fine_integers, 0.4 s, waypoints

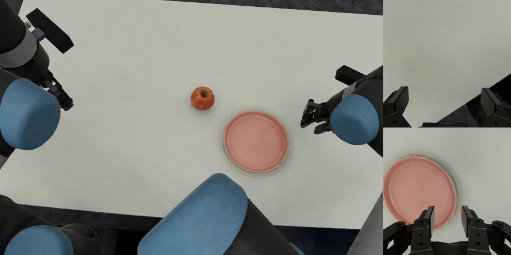R 349 -358 167, 2 22 -98, -28 -93 -22, 33. L 326 253 309, 0 -2 -100, -64 -77 2, 85. Camera 41 -49 890, 36 1 -93, 6 -100 2
34943,-35812,16695,-28891,4236,146,3336,32573,25291,30864,29397,-10573,59,8489

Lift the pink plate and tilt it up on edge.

35419,-36984,9095,-27691,-60,-36,2161,32563,25296,30847,29397,-10573,52,8489
